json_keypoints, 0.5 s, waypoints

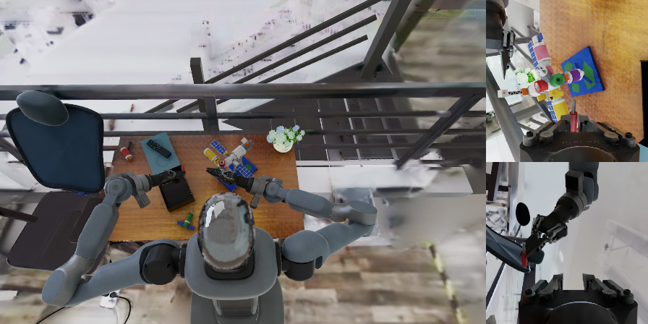R 387 97 306, 28 93 22, -17 -18 97, 29. L 415 222 231, 50 -67 -55, -9 59 -80, 11. Camera -157 -35 1370, 48 -1 -88, -2 -100 0
{"right": {"points": [353.5, -15.3, 278.8, 391.4, 101.1, 282.1, 383.3, 92.3, 329.2]}, "left": {"points": [355.1, 302.6, 296.1, 413.7, 231.1, 218.1, 416.6, 212.8, 243.2]}}

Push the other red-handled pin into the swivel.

{"right": {"points": [355.3, -16.0, 278.7, 393.6, 100.3, 281.8, 385.2, 91.4, 329.4]}, "left": {"points": [332.6, 269.2, 311.6, 392.7, 175.0, 266.7, 391.5, 167.6, 285.2]}}
